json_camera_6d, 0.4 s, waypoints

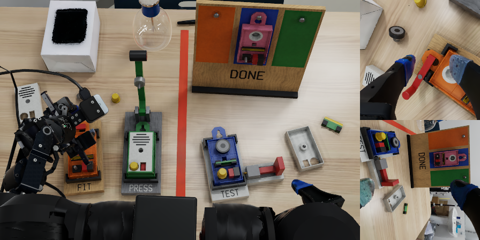R 189 146 843, -44 -61 66, 11 -76 -64, 91. L -205 4 1029, 22 -15 96, 54 84 1, 42. Camera 1012, 0 -42 -91
{"right": {"position": [0.189, 0.146, 0.843], "rotation": [-0.892, 0.210, -0.401, 0.108, -0.761, -0.639], "gripper": 0.091}, "left": {"position": [-0.205, 0.004, 1.029], "rotation": [0.814, -0.518, -0.262, 0.538, 0.843, 0.006], "gripper": 0.042}}

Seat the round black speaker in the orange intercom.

{"right": {"position": [0.189, 0.146, 0.843], "rotation": [-0.892, 0.210, -0.401, 0.108, -0.761, -0.639], "gripper": 0.091}, "left": {"position": [-0.210, -0.058, 1.069], "rotation": [0.906, -0.421, 0.041, 0.417, 0.905, 0.082], "gripper": 0.041}}
